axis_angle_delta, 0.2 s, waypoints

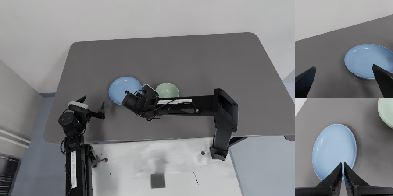R 278 64 115, 73 16 -66, -39 -71 -59, 3. L 255 274 154, 93 -29 -24, -33 -94 -12, 90. Camera -131 22 843, 48 -1 -88, -6 -100 -2

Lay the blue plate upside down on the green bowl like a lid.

right position: -0.3 0.5 -1.1; rotation: 0.64 0.61 -0.47 6.3; gripper: 1.5
left position: 0.0 0.0 0.0; rotation: -0.30 0.94 -0.16 0.1
